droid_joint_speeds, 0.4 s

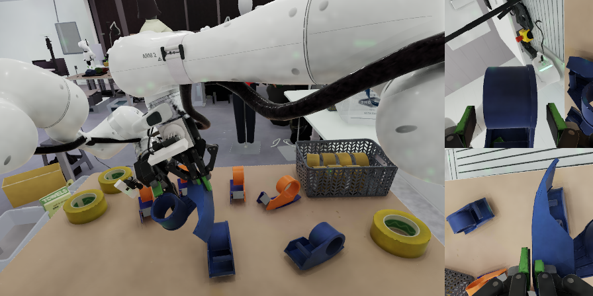R joints 37 24 17 -73 -7 73 -126, 375 17 236, -23 -33 -92, -6 95 -32, 4. L joints -20 30 8 -92 -47 59 -100, 386 116 184, -87 -42 -27, 41 -28 -87, 73. Camera -93 -56 569, 89 5 -45, 2 -100 -7

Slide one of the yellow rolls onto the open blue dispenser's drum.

[0.00, 0.00, 0.00, 0.00, 0.00, 0.00, 0.00, 1.00, 0.08, 0.13, 0.01, 0.26, 0.00, -0.13, -0.03, 0.11]
